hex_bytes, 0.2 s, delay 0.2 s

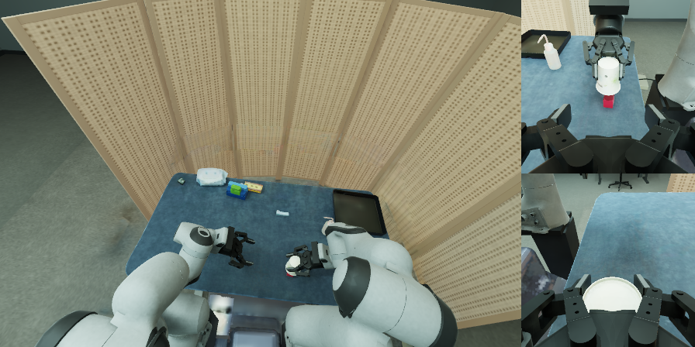R 167 1001 348, -87 50 5, 6 0 100, 51. L -5 924 359, 87 50 -5, -6 0 -100, 85. Camera 1148, 3 75 66, 100 -3 0

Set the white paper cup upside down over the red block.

800800800800800800671800800800800800800017
